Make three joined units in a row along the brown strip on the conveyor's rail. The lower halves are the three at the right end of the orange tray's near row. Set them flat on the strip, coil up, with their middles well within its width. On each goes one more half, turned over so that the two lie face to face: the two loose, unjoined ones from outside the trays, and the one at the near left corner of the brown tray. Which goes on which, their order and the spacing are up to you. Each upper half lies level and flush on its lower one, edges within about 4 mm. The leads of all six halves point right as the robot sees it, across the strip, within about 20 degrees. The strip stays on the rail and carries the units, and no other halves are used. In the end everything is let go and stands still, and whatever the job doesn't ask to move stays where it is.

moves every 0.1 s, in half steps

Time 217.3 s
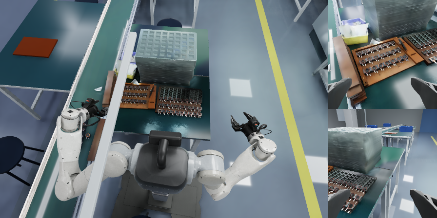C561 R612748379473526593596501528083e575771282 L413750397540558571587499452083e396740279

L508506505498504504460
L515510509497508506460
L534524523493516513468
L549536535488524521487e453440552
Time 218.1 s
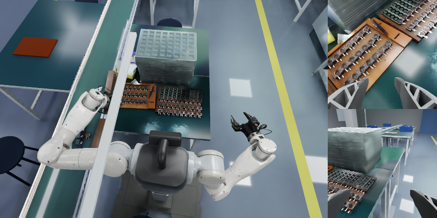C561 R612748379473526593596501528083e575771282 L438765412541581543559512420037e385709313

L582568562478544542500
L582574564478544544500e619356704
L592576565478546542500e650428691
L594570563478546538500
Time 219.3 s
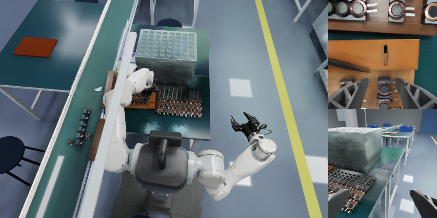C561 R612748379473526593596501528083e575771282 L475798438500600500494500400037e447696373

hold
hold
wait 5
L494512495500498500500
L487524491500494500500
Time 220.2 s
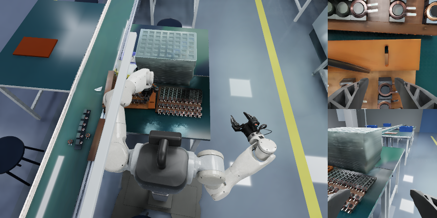C561 R612748379473526593596501528083e575771282 L474799438500600500495500400037e447697373

L483536490
L484540496
L488530499
L492516501e512500501
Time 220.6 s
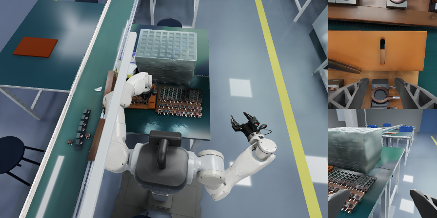C561 R612748379473526593596501528083e575771282 L472806436500600499497499400037e446700373

L496504504e512494501
L497496506
L500496504
hold
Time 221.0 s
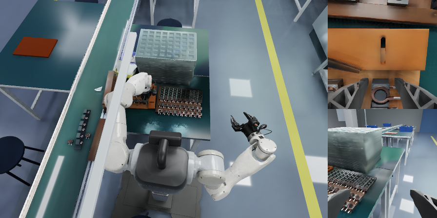C561 R612748379473526593596501528083e575771282 L471806437500600500497500400037e448700373

hold
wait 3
L500500500500498500473
L500500500500498500473
L500500500500500500486
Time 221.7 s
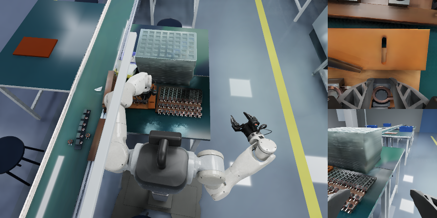C561 R612748379473526593596501528083e575771282 L471806437500600500497500400021e447699373

L500500500500500500490
L500500500500500500490
L500500500500500500490
L500486500
L502474500
L498452498500498500490
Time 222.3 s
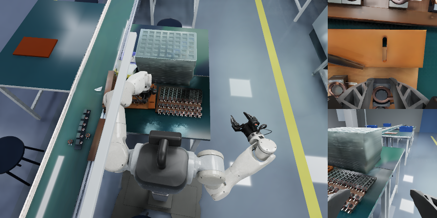C561 R612748379473526593596501528083e575771282 L471802437500600500497500400021e446696373

L495438491500496500490
L474452477500486500490
L458476460500476500490
L432494439498464500490
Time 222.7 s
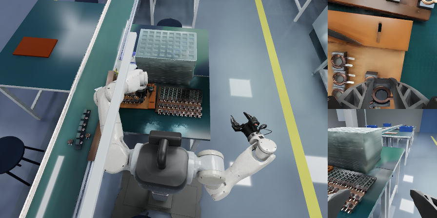C561 R612748379473526593596501528083e575771282 L463794431500600501512501401021e436687369

L417500428498456500490e417460464
L405504419498454500490e406468455
L406502415498452500490
L404502414498450500490
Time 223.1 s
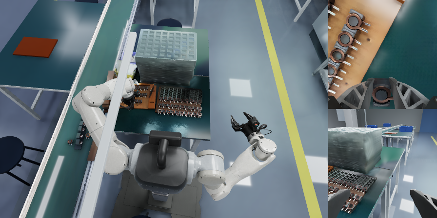C561 R612748379473526593596501528083e575771282 L443794416500600501548501412021e416682359

L406500417498452500490
L407500419498452500490
L407500419498450498490
L405502419500450498490e432502409
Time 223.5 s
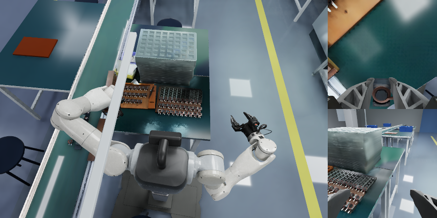C561 R612748379473526593596501528083e575771282 L421794399500600500577500436021e397684340

L405500421500450500490e443504406
L405498423500452500490
L407500421500450498490
L425500424500454498490e483478422
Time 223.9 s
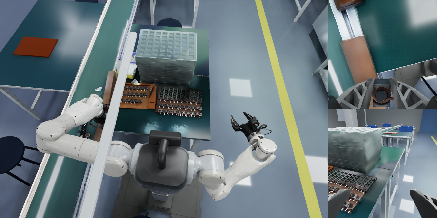C561 R612748379473526593596501528083e575771282 L401795381500600500595500469021e386687320

L435498425502456498490e518418464
L444510436502466502490
L463526450498478502490
L485528472498490500490
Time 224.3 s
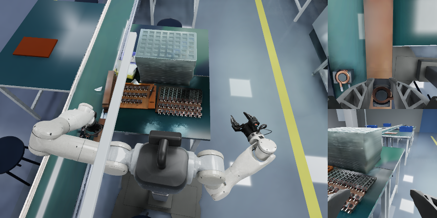C561 R612748379473526593596501528083e575771282 L392798370500600500599500490021e388678315

L491526491e502500516
L496516498e504498517
L496504498
L498498504
